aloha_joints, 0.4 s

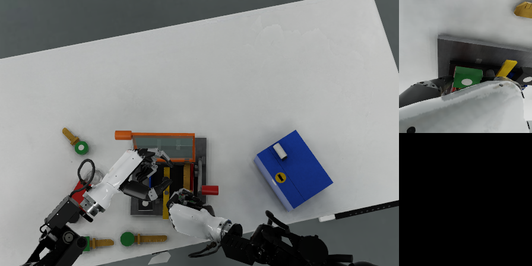R joints 8 -4 38 101 135 12 28, 317 11 62, 50 -2 -86, 7 100 1, 35, tips -18 113 202, -19 173 220, -32 110 174, -53 115 167, -72 125 156. L joints -30 33 -33 -86 63 -3 -23, 357 33 268, -33 -95 -1, 93 -32 18, 25, tips 30 115 189, 33 176 200, 39 126 148, 60 131 142, 81 134 135. Camera 170 16 1276, 25 -6 -97, -24 -97 0
[-0.530, 0.573, -0.575, -1.499, 1.101, -0.047, -0.399, 0.30, 0.030, 0.115, 0.189, 0.033, 0.176, 0.200, 0.039, 0.126, 0.148, 0.060, 0.131, 0.142, 0.081, 0.134, 0.135, 0.148, -0.075, 0.669, 1.754, 2.356, 0.213, 0.495, 0.40, -0.018, 0.113, 0.202, -0.019, 0.173, 0.220, -0.032, 0.110, 0.174, -0.053, 0.115, 0.167, -0.072, 0.125, 0.156]

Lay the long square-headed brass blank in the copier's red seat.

[-0.530, 0.573, -0.575, -1.499, 1.101, -0.047, -0.399, 0.37, 0.030, 0.115, 0.189, 0.033, 0.176, 0.200, 0.039, 0.126, 0.148, 0.060, 0.131, 0.142, 0.081, 0.134, 0.135, 0.135, -0.084, 0.672, 1.743, 2.368, 0.191, 0.475, 0.00, -0.018, 0.113, 0.202, -0.019, 0.174, 0.220, -0.032, 0.110, 0.174, -0.053, 0.115, 0.167, -0.072, 0.125, 0.156]
